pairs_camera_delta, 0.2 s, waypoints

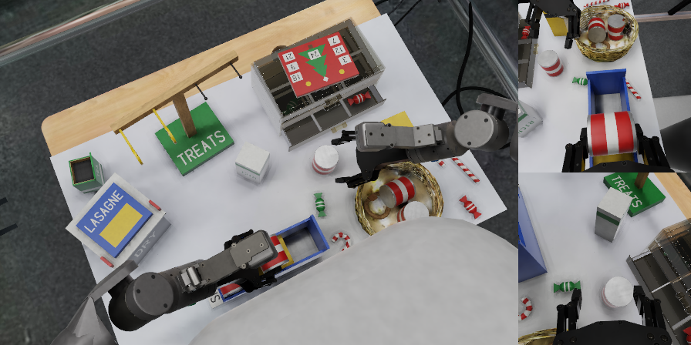R 150 -22 942, -74 15 65, -8 -99 14, 64. L 13 138 857, 67 -13 73, 43 87 -24, 52. Camera 1012, 0 -27 -96

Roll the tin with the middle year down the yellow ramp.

R: position x=+1 y=-7 z=+5 rotation rx=-1.7 ry=+1.2 rz=+0.6 grip=+1 | L: position x=+0 y=+0 z=+0 rotation rx=+0.0 ry=-0.1 rz=+0.1 grip=-41
